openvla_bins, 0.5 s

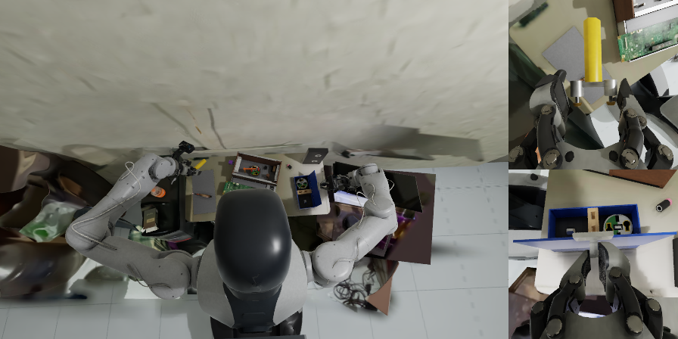R 360 92 1248, -81 27 51, -12 -95 30, 9. L -294 2 1141, 37 7 92, 85 37 -37, 59. Camera 1280, -2 -31 -95

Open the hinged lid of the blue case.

128 127 128 129 128 128 0 128 128 128 128 128 128 38
